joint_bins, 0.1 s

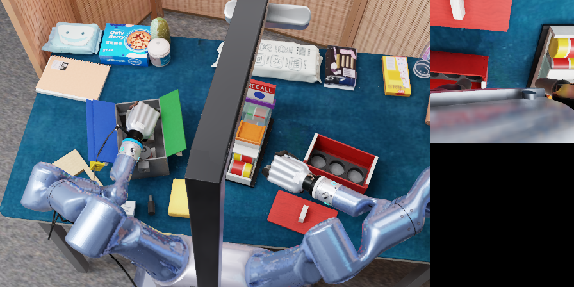R joints 40 -58 -1 -113 -109 52 -51, 318 -149 155, 42 -6 -91, 15 99 0, 77, tips -23 58 137, -29 153 136, -29 83 76, -47 87 73, -63 88 64. L joints -27 -95 -15 -84 63 66 74, 459 296 60, 27 13 -96, 92 -34 21, 55, tips 33 72 137, 38 146 134, 36 85 76, 53 87 71, 71 91 66. Camera -339 -48 1463, 48 7 -87, 15 -99 0

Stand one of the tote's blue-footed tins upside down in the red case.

128 128 128 128 128 128 128 211 128 128 128 128 128 128 128 128 128 128 128 128 128 128 128 128 129 128 126 127 127 129 52 128 128 128 128 128 128 128 128 128 128 128 128 128 128 128
